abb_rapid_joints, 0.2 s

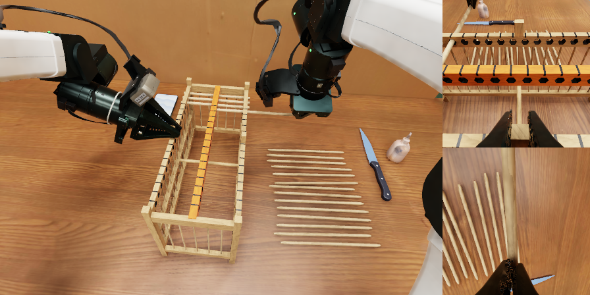R joints 13 112 104 -65 7 -76, 433 -174 178, 30 -5 -95, 95 -3 30, 5. L joints -3 110 83 -62 66 89, 352 79 187, -3 -91 -41, -100 4 0, 12. Camera 23 -31 523, 66 3 -75, 7 -100 2
T_ROB_R: MoveAbsJ [13.2,112.3,104.0,-65.3,6.8,-76.3], vmax, fine, tool0;
T_ROB_R: g_MoveTo 4.7;
T_ROB_L: MoveAbsJ [-2.7,110.1,83.0,-61.7,66.2,88.8], vmax, fine, tool0;
T_ROB_L: g_MoveTo 12.0;

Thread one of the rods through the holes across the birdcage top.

T_ROB_R: MoveAbsJ [13.2,112.5,103.5,-64.8,6.2,-76.3], vmax, fine, tool0;
T_ROB_R: g_MoveTo 0.0;
T_ROB_L: MoveAbsJ [-2.7,111.5,83.8,-63.3,65.3,89.9], vmax, fine, tool0;
T_ROB_L: g_MoveTo 0.0;
